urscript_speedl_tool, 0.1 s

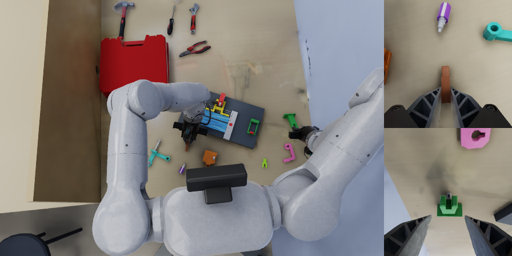R 446 983 311, -3 81 58, -100 0 -5, 40. L -14 1041 261, -11 88 -46, -97 0 24, 10. Camera 1057, 0 95 30, 100 0 0

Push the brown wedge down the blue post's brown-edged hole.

speedl(in_tool([0.000, 0.000, 0.000, 0.00, 0.00, 0.00]), a=5) # right
rq_move(131) # right
speedl(in_tool([0.004, 0.003, -0.025, 0.00, 0.00, 0.00]), a=5) # left
rq_move(255) # left
